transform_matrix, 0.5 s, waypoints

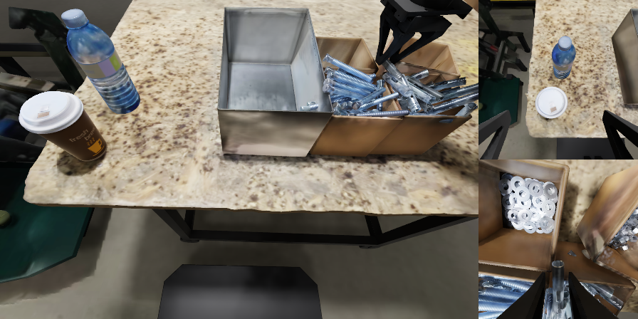R 581 -242 132, 1 1 -100, 15 -99 0, 25. L 421 302 273, 65 0 -76, 1 -100 0, 99. Base. Camera 219 24 358, 52 -1 -85, 2 -100 2
right matrix: 0.988 0.152 0.012 0.581 0.152 -0.988 0.006 -0.242 0.013 -0.004 -1.000 0.132; gripper: 0.025
left matrix: 0.757 0.006 0.653 0.421 0.004 -1.000 0.005 0.302 0.653 -0.001 -0.757 0.273; gripper: 0.099
base: 0.000 0.000 0.000

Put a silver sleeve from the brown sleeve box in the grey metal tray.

right matrix: 0.988 0.154 0.004 0.580 0.154 -0.988 0.002 -0.243 0.004 -0.001 -1.000 0.128; gripper: 0.026
left matrix: 0.758 0.006 0.653 0.421 0.004 -1.000 0.004 0.302 0.653 0.000 -0.758 0.272
